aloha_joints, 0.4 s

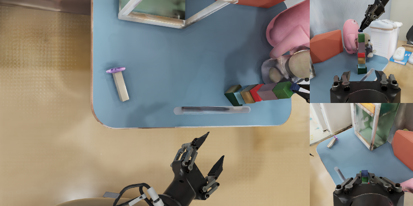R joints 22 21 -53 88 45 -32 -56, 550 -249 226, 29 58 -76, 90 -43 1, 15. L joints 34 -46 41 -125 -47 19 -31, 400 -95 161, 66 -66 -34, -71 -71 0, 61. Camera 402 280 716, 11 -38 -92, 14 -91 39
[0.597, -0.811, 0.724, -2.185, -0.814, 0.328, -0.538, 0.64, 0.387, 0.371, -0.918, 1.544, 0.793, -0.563, -0.984, 0.15]

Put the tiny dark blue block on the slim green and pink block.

[0.597, -0.811, 0.724, -2.185, -0.814, 0.328, -0.538, 0.65, 0.375, 0.373, -0.924, 1.537, 0.789, -0.548, -0.983, 0.00]
